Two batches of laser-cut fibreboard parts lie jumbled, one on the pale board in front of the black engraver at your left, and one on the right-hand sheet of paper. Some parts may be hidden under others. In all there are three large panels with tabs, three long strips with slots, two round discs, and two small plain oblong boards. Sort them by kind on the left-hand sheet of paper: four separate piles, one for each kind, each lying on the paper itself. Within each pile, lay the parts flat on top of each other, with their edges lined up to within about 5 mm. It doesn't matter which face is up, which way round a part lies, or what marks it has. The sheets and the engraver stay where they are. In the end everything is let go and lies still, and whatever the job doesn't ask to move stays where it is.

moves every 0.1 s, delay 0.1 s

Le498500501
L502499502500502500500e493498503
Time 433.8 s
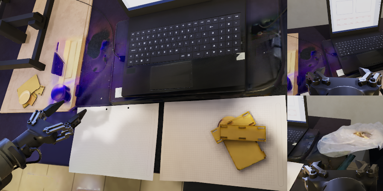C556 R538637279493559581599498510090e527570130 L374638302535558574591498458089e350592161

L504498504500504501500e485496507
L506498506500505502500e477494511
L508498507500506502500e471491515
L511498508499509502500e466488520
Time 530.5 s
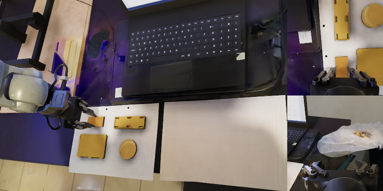C556 R538637279493559581599498510090e527570130 L359677302494600500486499401032e351516296

L500500501500499500509
hold
hold
hold
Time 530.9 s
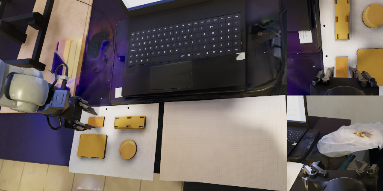C556 R538637279493559581599498510090e527570130 L359677303494600500487499401041e351515296

hold
L500495500
L500490500
L490478504501507500540
L480468507502515500540
L471464512503517500532
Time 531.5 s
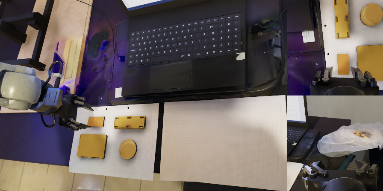C556 R538637279493559581599498510090e527570130 L355669305495600503476502403070e351509292

L468466511502516499512
L465468513502516500500
L464469515502516500500
L478481511502509500500
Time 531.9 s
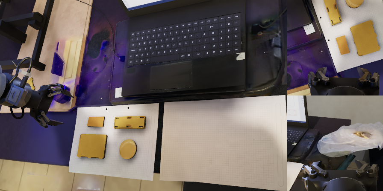C556 R538637279493559581599498510090e527570130 L344657310499600506453504412082e352498285

L490493505
hold
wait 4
L497501502e501501501
L489504511502501500500e500505505
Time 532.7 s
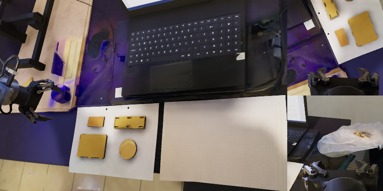C556 R538637279493559581599498510090e527570130 L341655312499600507452505413082e352496284

L475508523505502501500e499512510
L462512532507503501500e497519514
L450515536508504501500e495525517
L440515539508505502500e494531518
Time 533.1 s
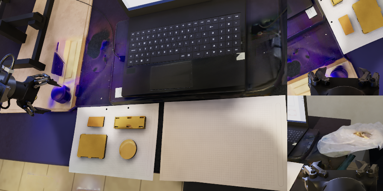C556 R538637279493559581599498510090e527570130 L330659323500599516447514416082e352502288

L433513538507507503500e494535519
L429510536507510503500e494539518
L427508531506511503500e493542517
L429505525503512503500e492544514
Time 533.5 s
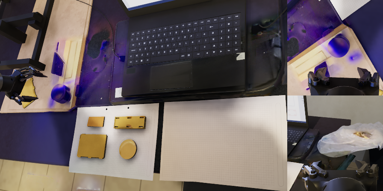C556 R538637279493559581599498510090e527570130 L305663337501597526436521426082e349516295

L435502520501514503500e492544511
L443499516500515503500e492543508
L451498509498514503500e492541505
L461497505496513502500e493538503
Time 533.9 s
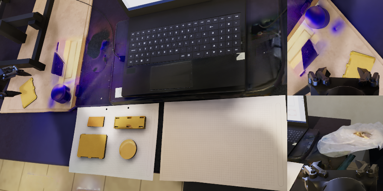C556 R538637279493559581599498510090e527570130 L284664343505597525422519440082e346533299

L470498503494513501500e493535500
L477499501494511501500e493531499
L483499501495509501500e494524498
L488499499496507501500e496518498
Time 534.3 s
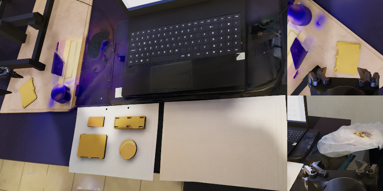C556 R538637279493559581599498510090e527570130 L276663344508598516414515451082e344545299

L492499500498504501500e497511498
L495500499e498504499
L498501499
L498501499
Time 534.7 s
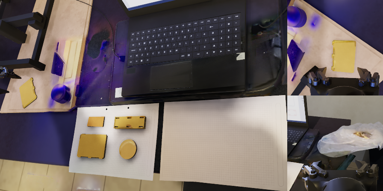C556 R538637279493559581599498510090e527570130 L275663344508599513412513454082e344548299

hold
hold
hold
hold
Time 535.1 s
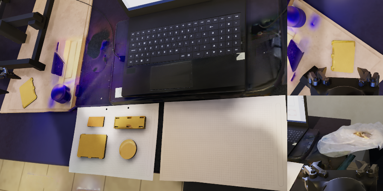C556 R538637279493559581599498510090e527570130 L274663344508599513412513454082e345549299

hold
L504511495498501503500
L508522490496502507500
L512528491495503508500
L510528493495503508500
L505520495497501504500
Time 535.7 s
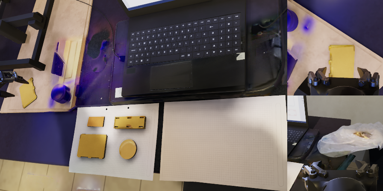C556 R538637279493559581599498510090e527570130 L276671341498600509410502457082e349550302

L504513498
L500506500
L500503500
L500501501500500500482e496495498
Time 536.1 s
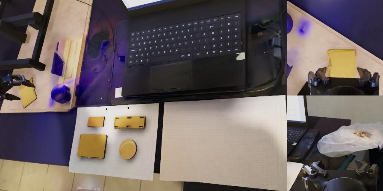C556 R538637279493559581599498510090e527570130 L277676340496600507410500457082e351553303

L500500501500500500482e496495498
L501499503501500500486
L502500501501500500493
L502500501500500500493
